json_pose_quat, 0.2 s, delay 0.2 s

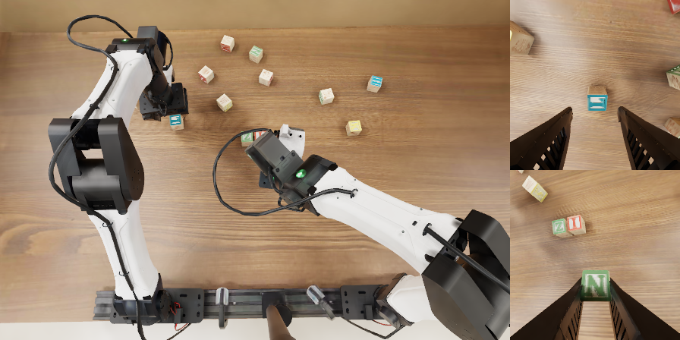R 293 -22 86, 44 7 -90, -11 -98 -13, 29. L 454 246 57, 3 0 -100, 15 -99 0, 58. Camera 65 30 786, 31 0 -95, -2 -100 -1
{"right": {"position": [0.293, -0.022, 0.086], "rotation": [0.053, -0.972, 0.069, -0.220], "gripper": 0.029}, "left": {"position": [0.454, 0.246, 0.057], "rotation": [0.001, 0.997, 0.077, 0.016], "gripper": 0.058}}

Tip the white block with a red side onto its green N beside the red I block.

{"right": {"position": [0.330, -0.003, 0.075], "rotation": [0.008, -0.931, 0.035, -0.362], "gripper": 0.019}, "left": {"rotation": [0.001, 0.997, 0.077, 0.017]}}
